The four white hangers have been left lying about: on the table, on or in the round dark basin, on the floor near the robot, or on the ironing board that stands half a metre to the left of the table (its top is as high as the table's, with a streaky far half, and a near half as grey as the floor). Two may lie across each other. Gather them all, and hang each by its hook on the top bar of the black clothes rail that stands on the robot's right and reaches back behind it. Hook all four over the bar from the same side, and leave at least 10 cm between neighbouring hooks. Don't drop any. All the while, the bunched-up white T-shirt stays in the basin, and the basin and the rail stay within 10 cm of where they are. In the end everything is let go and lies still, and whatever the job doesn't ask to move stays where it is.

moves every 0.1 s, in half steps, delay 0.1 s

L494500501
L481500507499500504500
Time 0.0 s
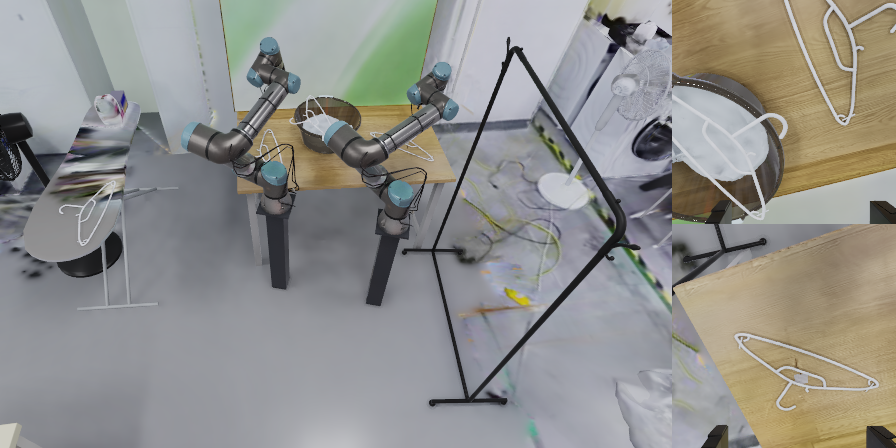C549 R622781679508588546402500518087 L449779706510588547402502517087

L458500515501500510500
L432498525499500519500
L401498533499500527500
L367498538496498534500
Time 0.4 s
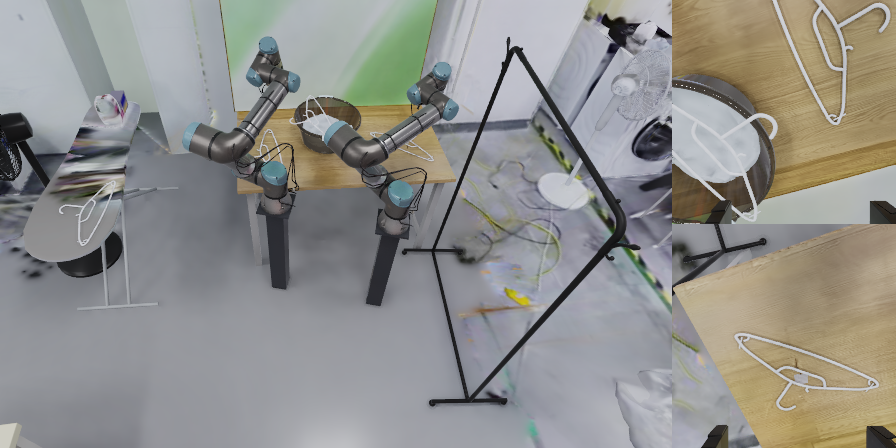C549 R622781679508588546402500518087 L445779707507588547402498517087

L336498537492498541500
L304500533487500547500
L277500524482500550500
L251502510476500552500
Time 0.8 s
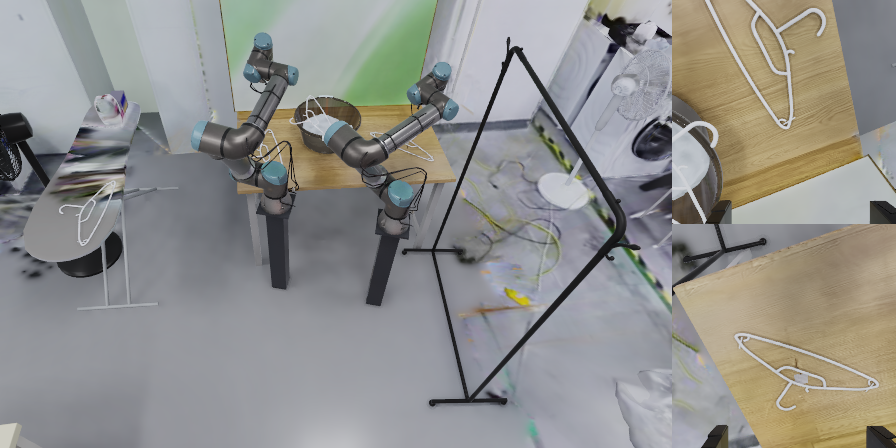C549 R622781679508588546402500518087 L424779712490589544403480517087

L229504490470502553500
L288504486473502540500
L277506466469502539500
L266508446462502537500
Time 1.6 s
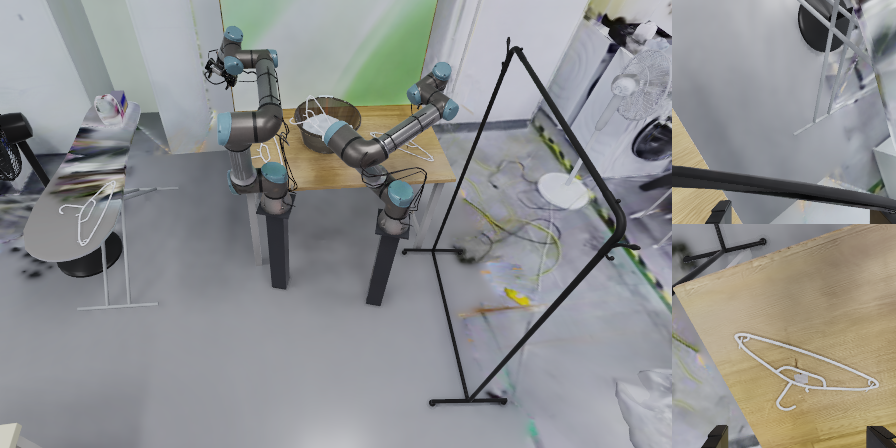C549 R622781679508588546402500518087 L367781704460589520415455528087

L262516360447502518500
L313512382458502513500
L315514365455502509500
L322516351454502505500
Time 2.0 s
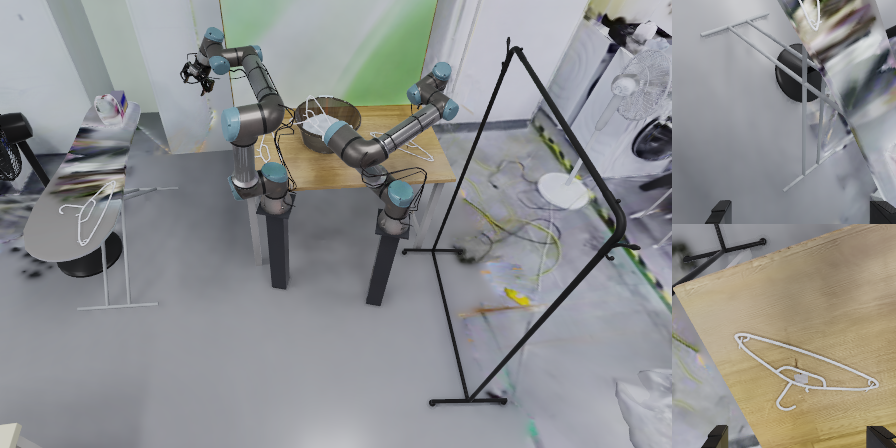C549 R622781679508588546402500518087 L344782691454589504418455537087

L322518335451502502500
L330518325452502500500
L347518328456502497500
L371516343462500495500
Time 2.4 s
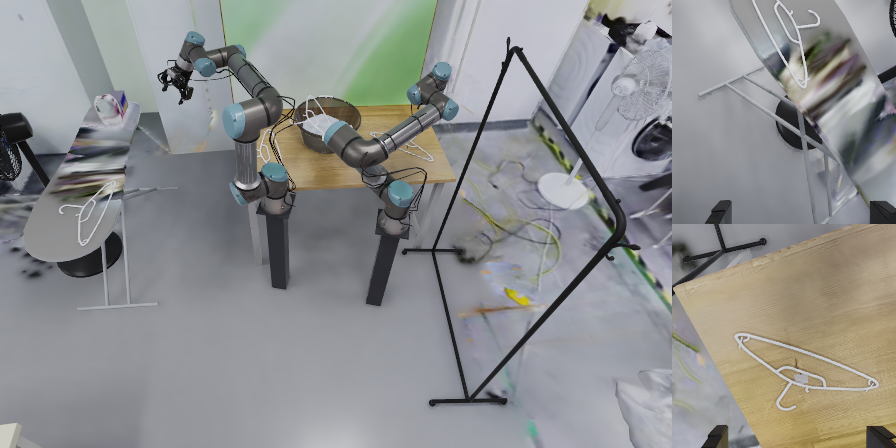C549 R622781679508588546402500518087 L323784673452587488420462546087

L400514366467500494500
L429510400476500496500
L455508435484500496500
L474504463491500498500
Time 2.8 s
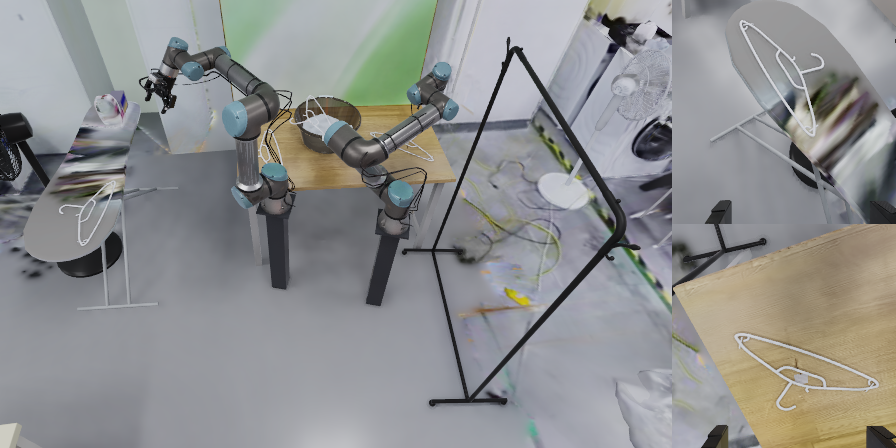C549 R622781679508588546402500518087 L310786657454585476419470551087

L487502481
L494500491
L497500495
hold
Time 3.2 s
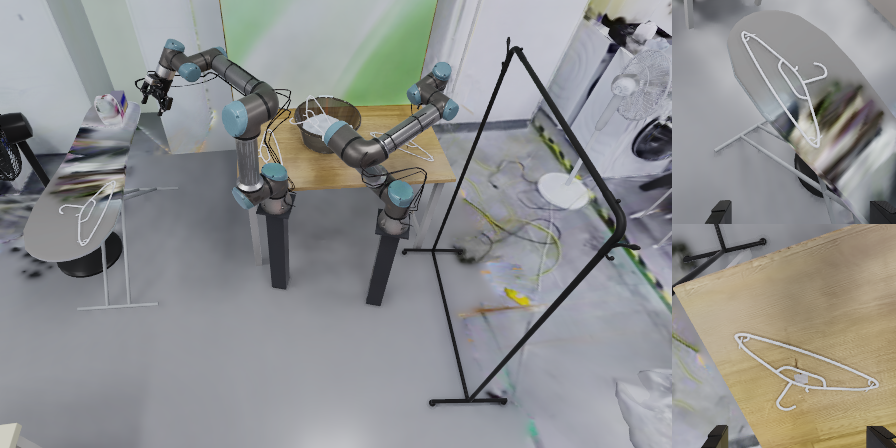C549 R622781679508588546402500518087 L308787653454585474419472551087

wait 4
R499500504
R493498520497496503500
R484496543493492506500
R474494575488486509500
R455496608485480512500
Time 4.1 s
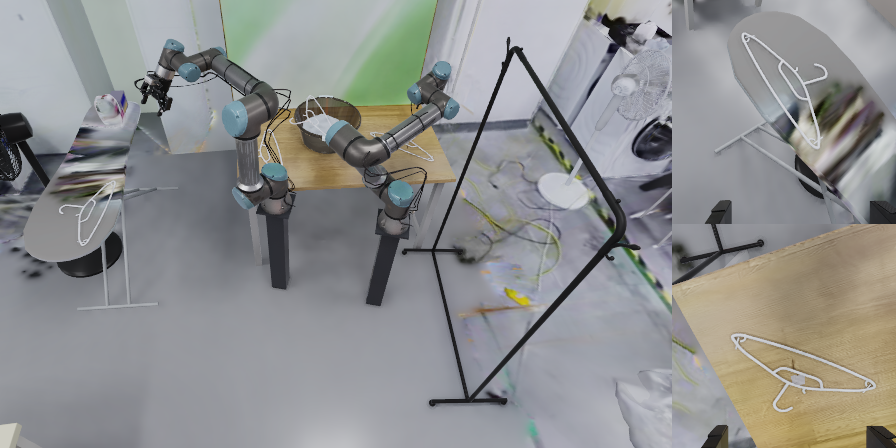C549 R621781682505589544401498516087 L308787653454585473419472551087

R433504643479474514500
R403518677474470513500
R366536705470466512500
R386534667475474508500
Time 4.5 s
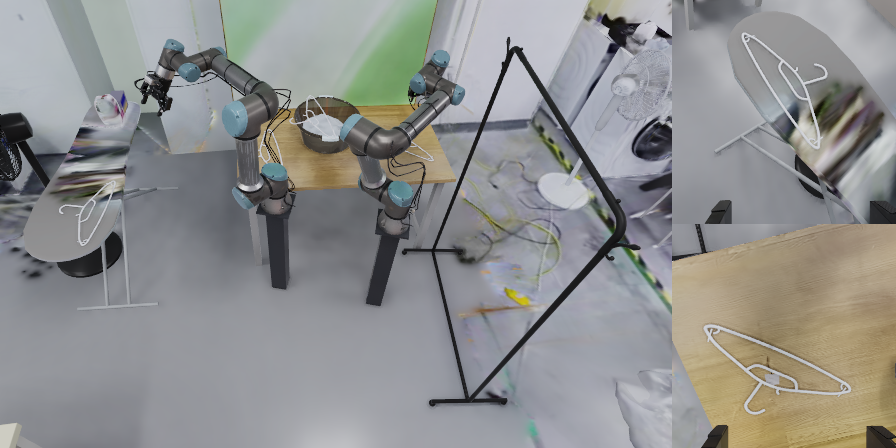C549 R614781696497593537400494507087 L308787653454585473419472551087

R350552680472472505500
R306574687471470501500
R336564649477476500500
R289588659474472496500
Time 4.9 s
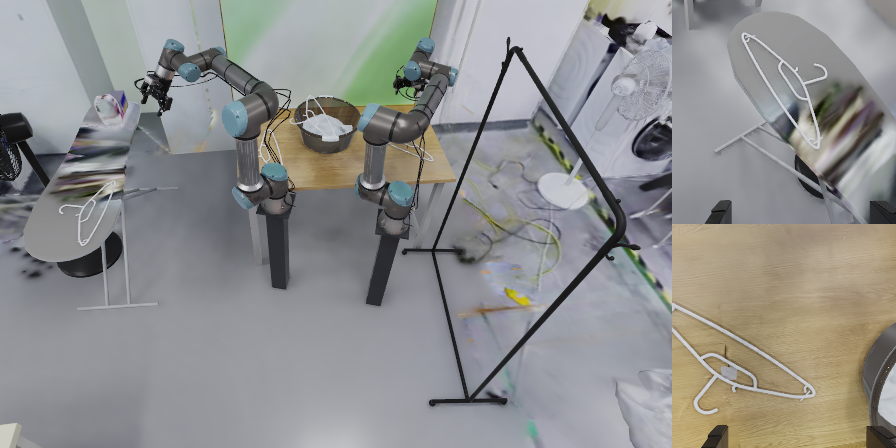C549 R597787718490596525401491496087 L308787653454585473419472551087

R337570614483480496500
R285594621480476493500
R332574588486482493500
R278602591483478490500
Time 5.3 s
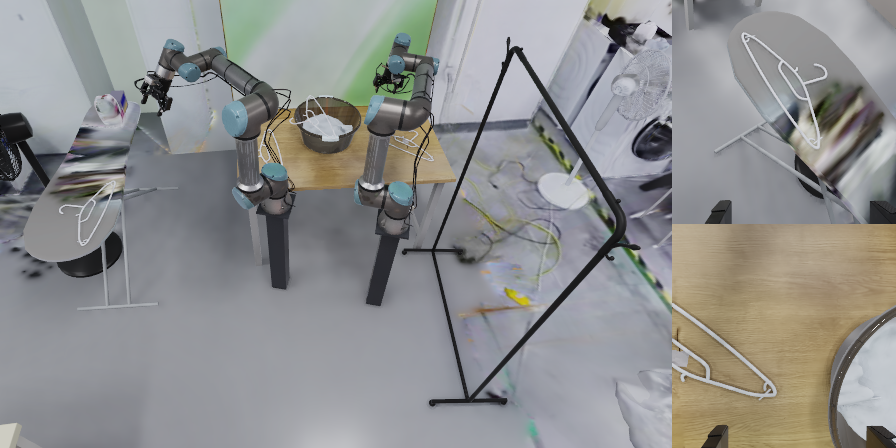C549 R571798735490598514401492485087 L308787653454585473419472551087

R327580565488482493500
R275606563485478489500
R239626552484476487500
R283606539487480489500
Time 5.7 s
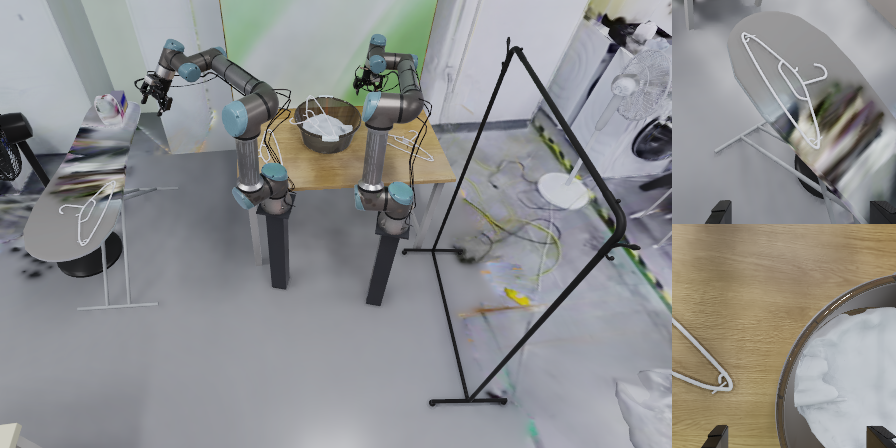C549 R551808743492599508402494479087 L308787653454585473419472551087

R265618525489480488500
R274616510491480488500
R288610500491482488500
R327590494493486489500
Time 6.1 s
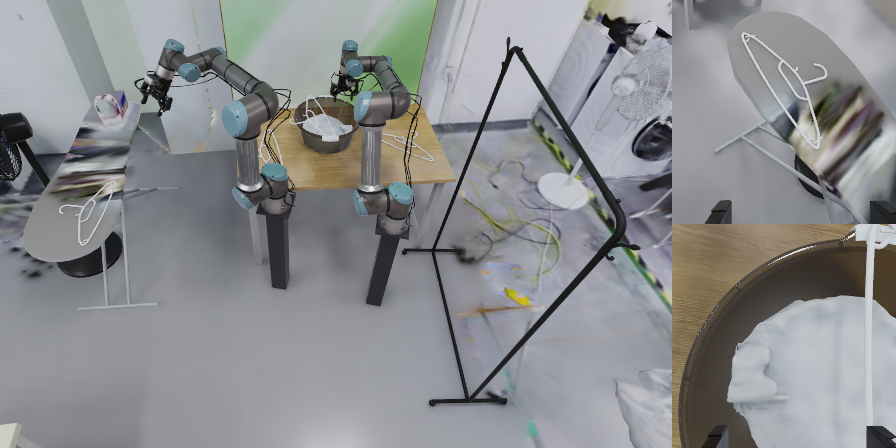C549 R519824746497600501405498469087 L308787653454585473419472551087

R381562493496490493500
R429538495497494497500
R462520497
R482510501
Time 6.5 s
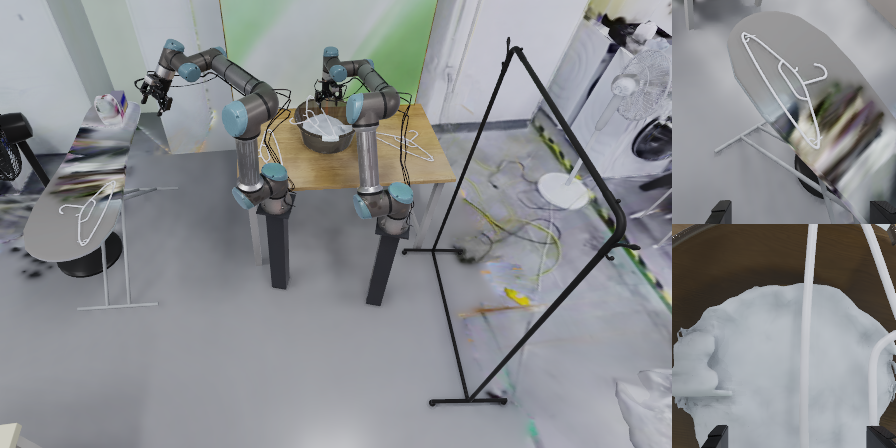C549 R505831745500600499406500466087 L308787653454585473419472551087

R492504502
R494502501
R497500503
hold
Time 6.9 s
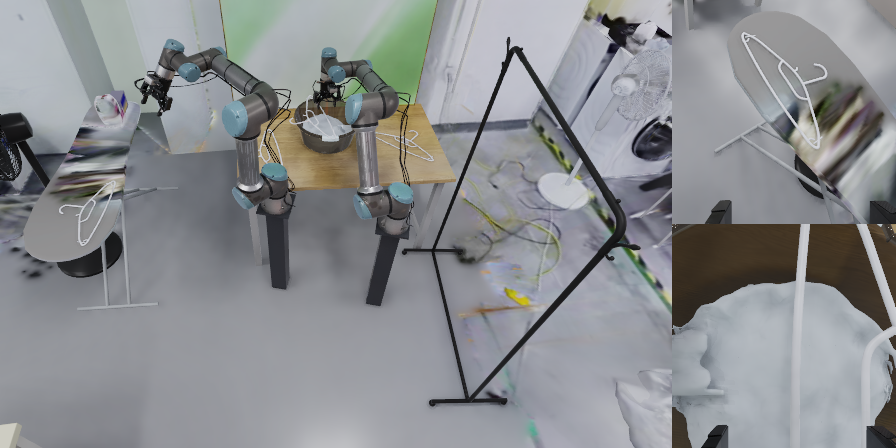C549 R504832745500600499406500465087 L308787653454585473419472551087

hold
hold
hold
hold
R502512500502500500460
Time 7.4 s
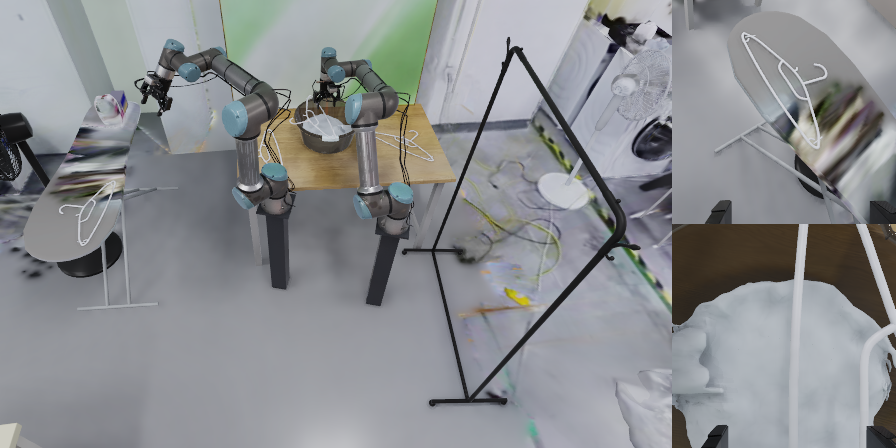C549 R504832746500600499406499465087 L308787653454585473419472551087

R502524500502500500460
R502536500502500500460
R503546495501500498490
R501550496501500498460
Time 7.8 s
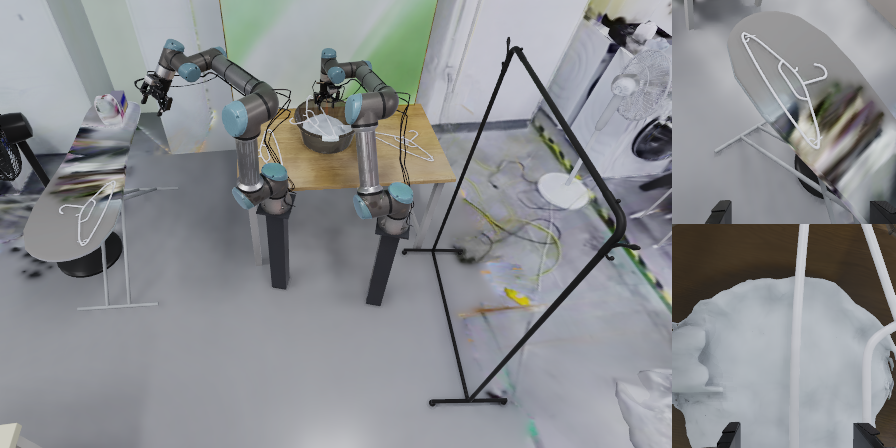C549 R504834746500600500406500465060 L308787653454585473419472551087

R501552496501500498470
R501552496501500498482
R501544498501500498482
R501538498502500500494
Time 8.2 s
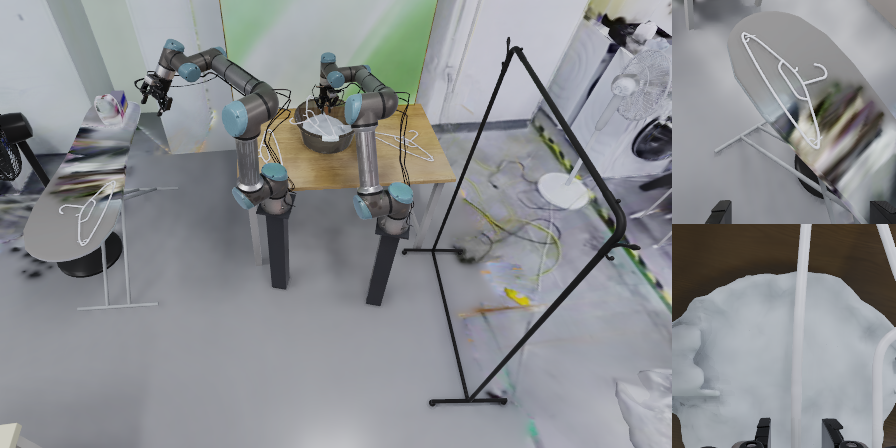C549 R504839746500600501406501465034 L308787653454585473419472551087

R501532498
R501526498500500500494
R501520496500500500494
R501516496498500499489
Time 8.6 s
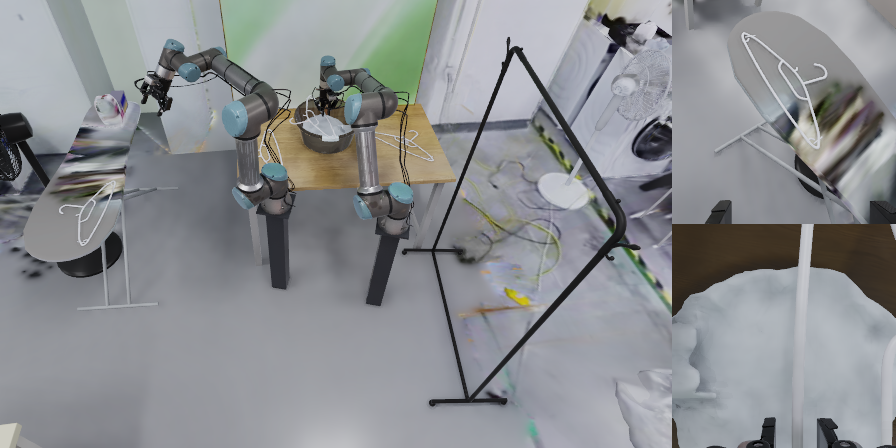C549 R504842746500600502406501465030 L308787653454585473419472551087

R501514496498500499489
R501512496498500499489
R501510496500500498490
R501506498500500500480
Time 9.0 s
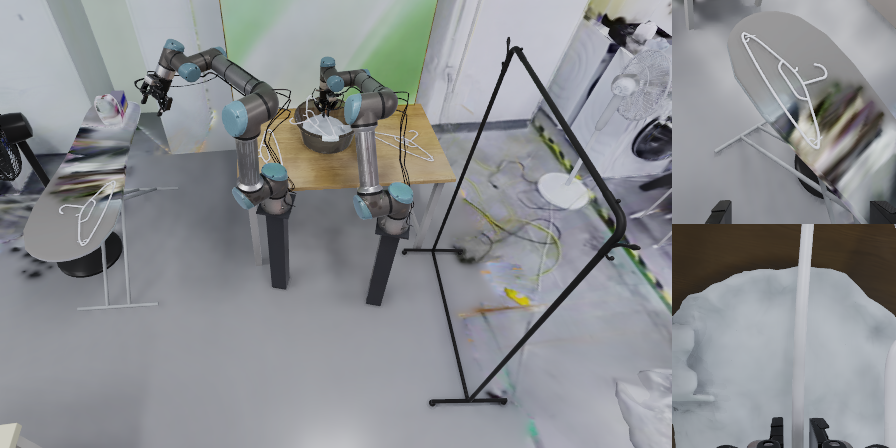C549 R504843746501600501406501465019 L308787653454585473419472551087

R501506498500500500481
R501506498500500500485
R501506498500500500486
R501492498500500500492
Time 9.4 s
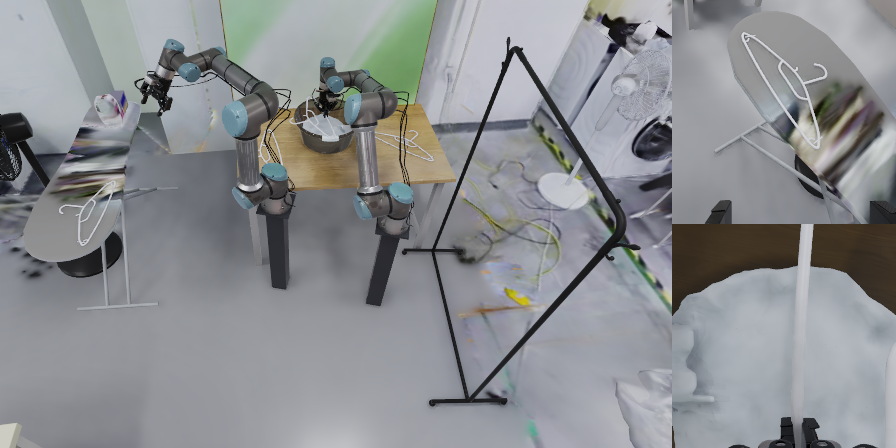C549 R504844746501600502406501465008 L308787653454585473419472551087

R501478498500500500492
R501466498500500500492
R501456498
R499444502
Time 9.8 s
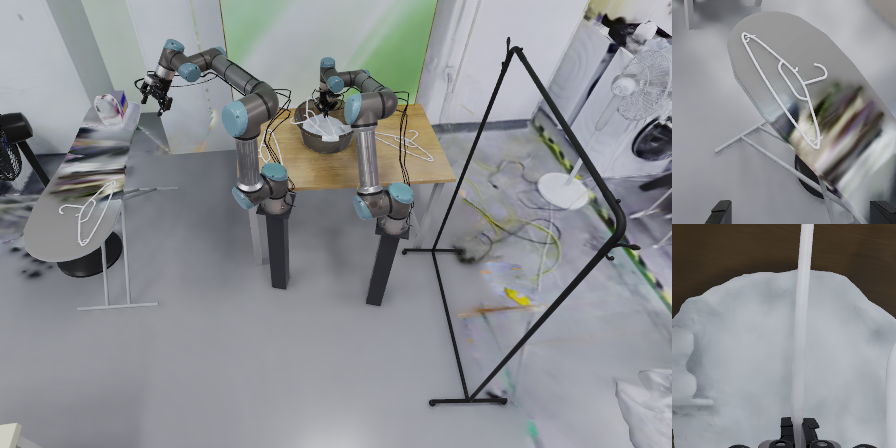C549 R504843745501600501406501465008 L308787653454585473419472551087

R499440504
R499452504
R499464504
R499474504
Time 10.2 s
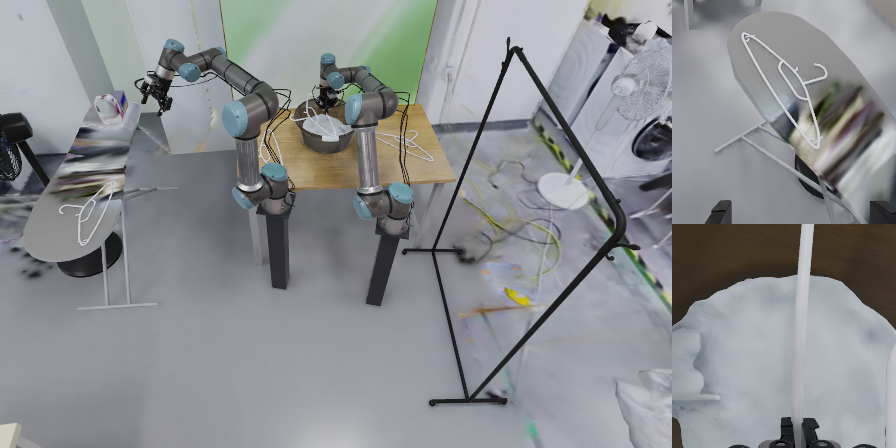C549 R504838745501600501406501465008 L308787653454585473419472551087

R499482504
R499486504
R499492502
R500496502
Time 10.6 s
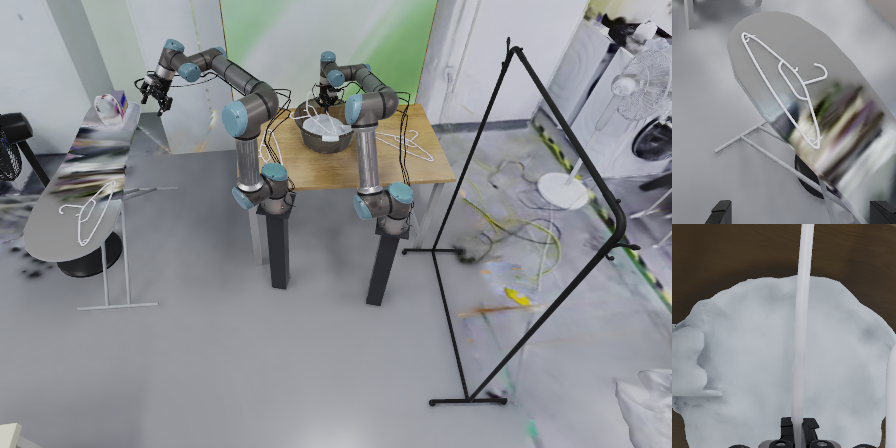C549 R504836745501600502406501465008 L308787653454585473419472551087

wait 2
R500504500
R500504500
R500504500
R500504500
R500504500
R500504498
R501504498
R503498495
R508478483501504496492
R516448465504510493492
R528408441507516488492
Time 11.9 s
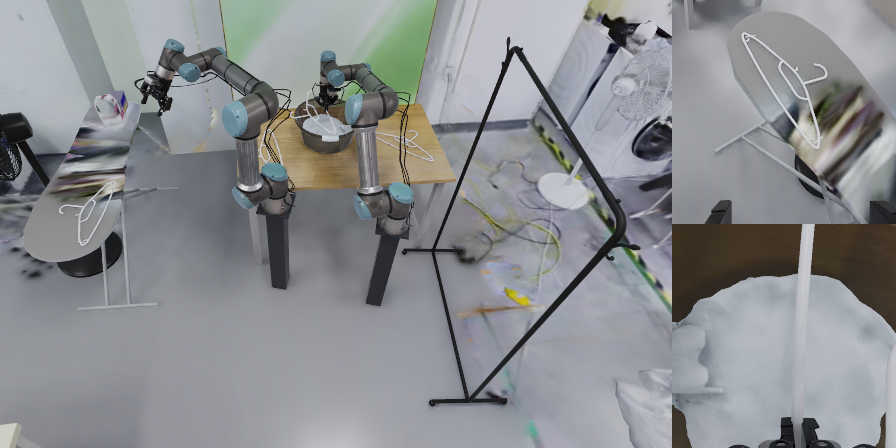C549 R505834745501600502406502466008 L308787653454585473419472551087

R540368414513522484492
R555334385518528481492
R571306356526534479492
R560342379520528482492
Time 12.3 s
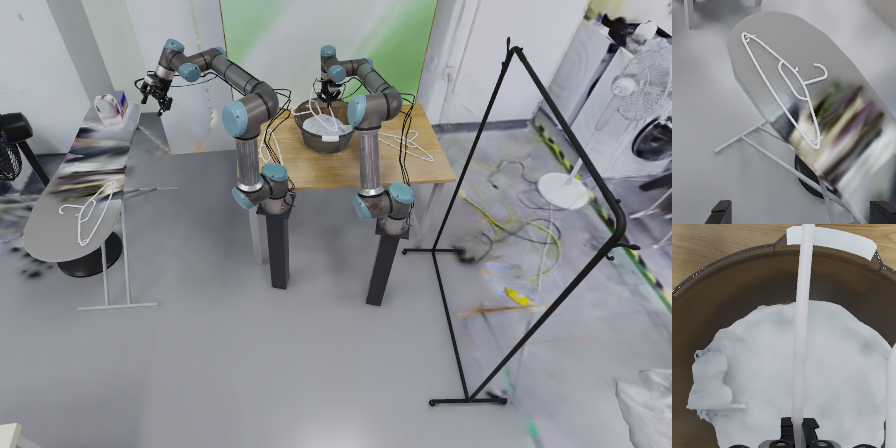C549 R509821737507600506404509474008 L308787653454585473419472551087

R573328358526534481492
R592316334530538480492
R577352363525532485492
R598334333533536483492
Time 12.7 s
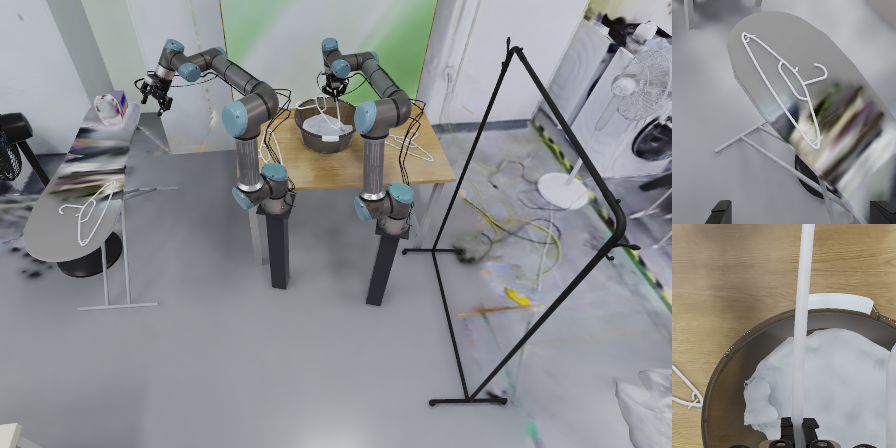C549 R519797717518597516402520492008 L308787653454585473419472551087

R620324305539542484492
R599360337531534486492
R624350306540540486492
R593392355531530490492
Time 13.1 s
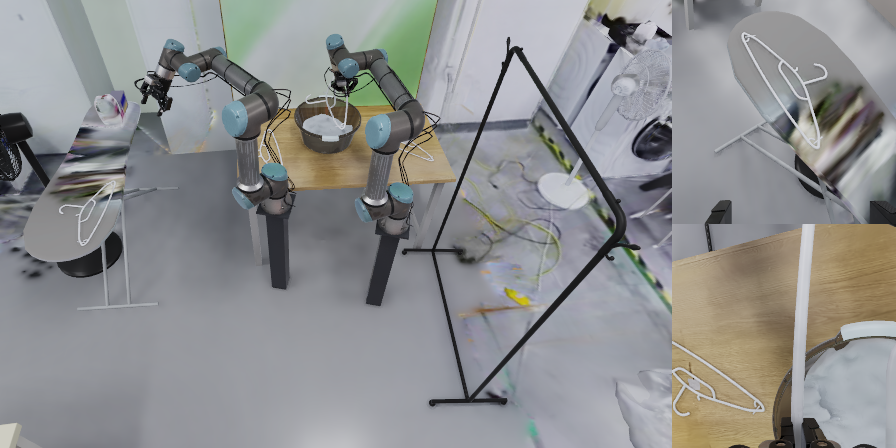C549 R530780700527593525404525508008 L308787653454585473419472551087

R620382321539536490492
R649376291547542490492
R625400326539534492492
R651400299548540494492
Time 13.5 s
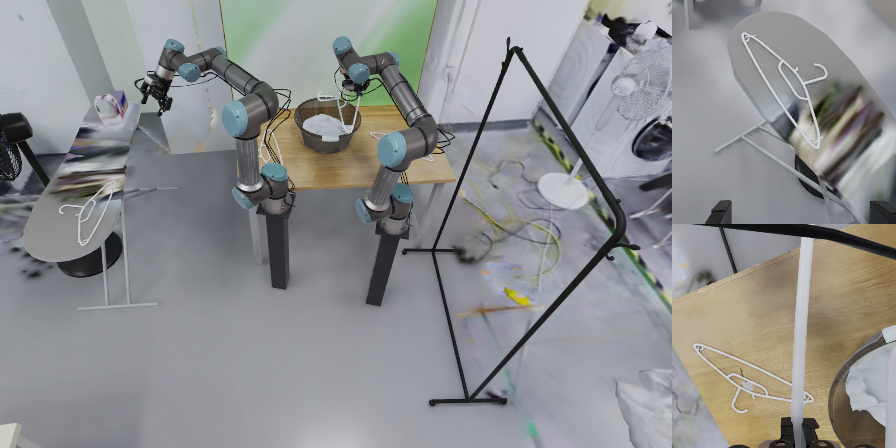C549 R544765679535587535407527526008 L308787653454585473419472551087

R672408283557542496492
R639430324547534496492
R659438307553538499492
R674450301558538502492
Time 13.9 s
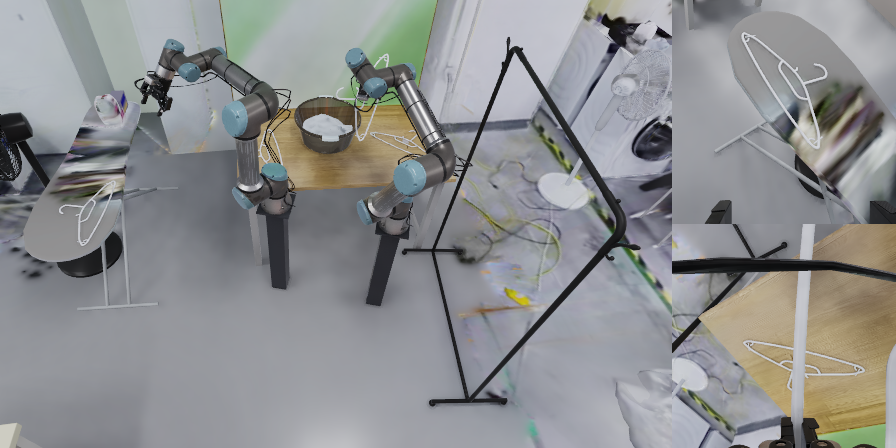C549 R564753653544576547415520548008 L308787653454585473419472551087

R639466341548530502492
R656476333552532503492
R663488331557534506492
R674498326564534509492
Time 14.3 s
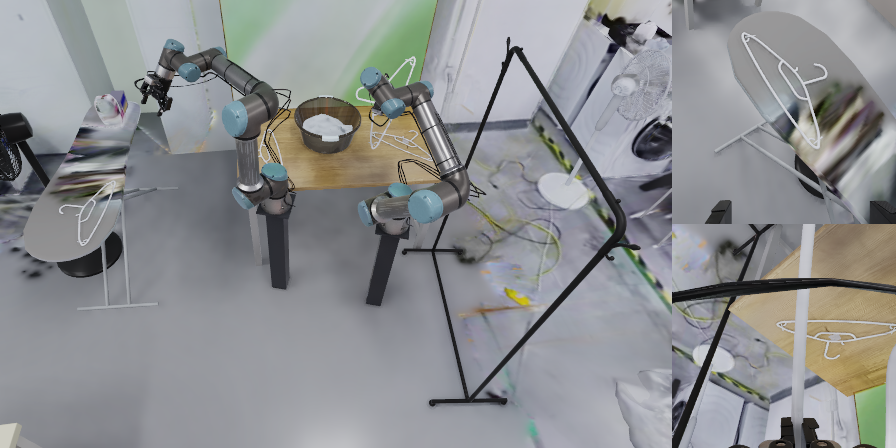C549 R580749634550567555421509561008 L308787653454585473419472551087

R679510327566534510492
R672522341567532512492
R656530359563530511492
R637534381557524512492
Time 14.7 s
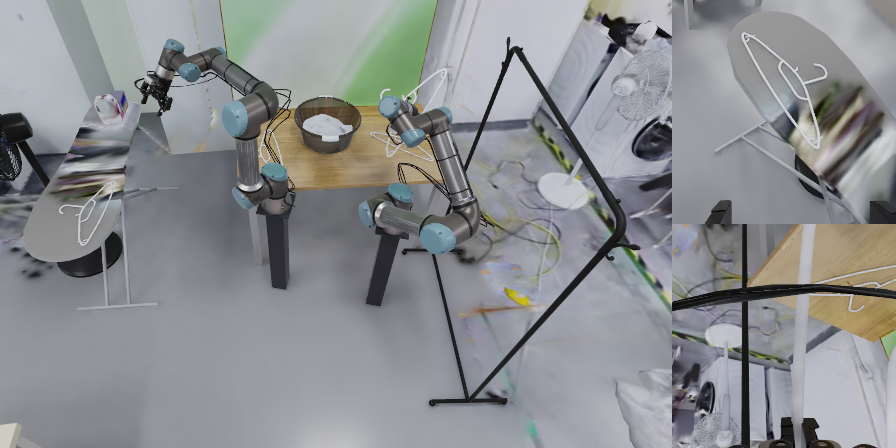C549 R604749611557551564432485572008 L308787653454585473419472551087

R614534405548520511492
R589530428537516509492
R563524449527510508492
R542516469517506504492
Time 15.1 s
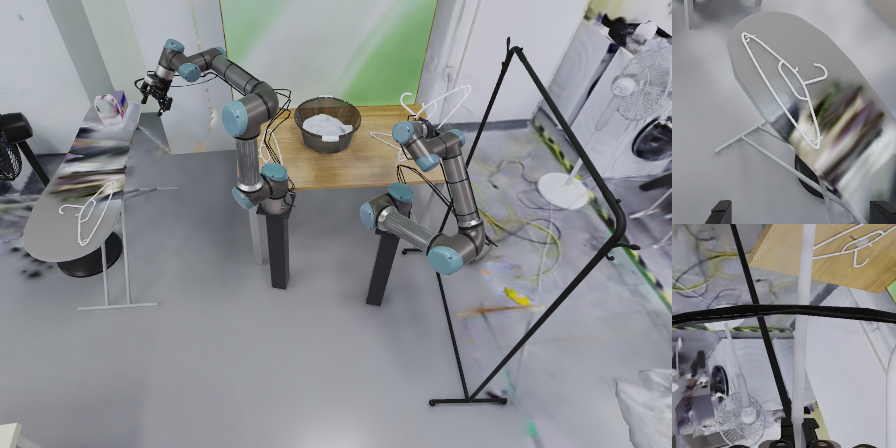C549 R616753601560542568439470573008 L308787653454585473419472551087

R524510481511504503492
R512506491506502500492
R507504494
R503502497
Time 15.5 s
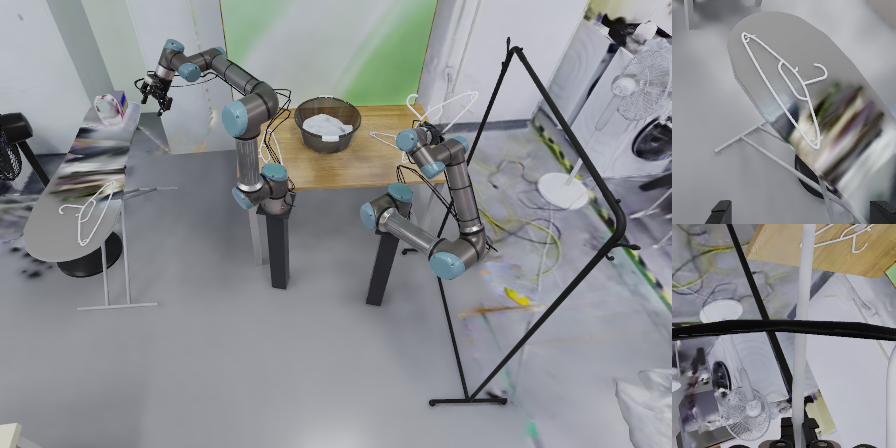C549 R619754598561539569441465572008 L308787653454585473419472551087

hold
hold
hold
hold
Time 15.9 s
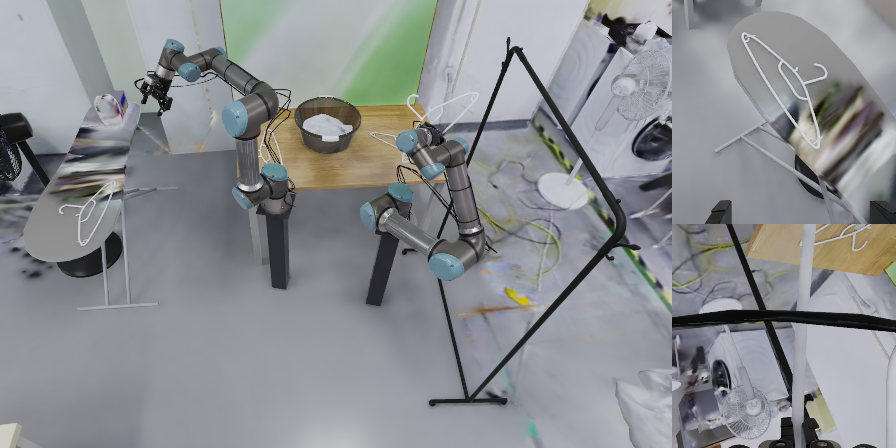C549 R620754598561538569441464572008 L308787653454585473419472551087

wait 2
R506488492504498507492
R528458466520490522492
R566418427540478544492
R623382382563466571492
R689366343582454595492
R668394366568460580492
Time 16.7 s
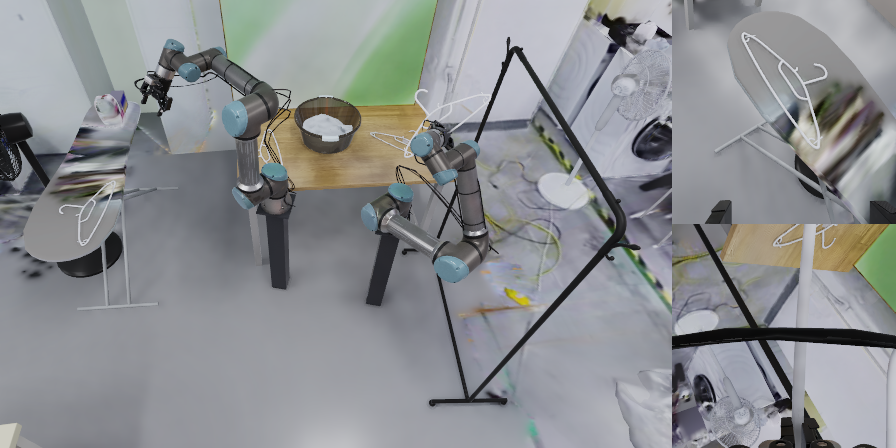C549 R626746591550536578443446562008 L308787653454585473419472551087

R723410353573454593492
R673444392551464570492
R722462384556458583492
R756486388558456589492
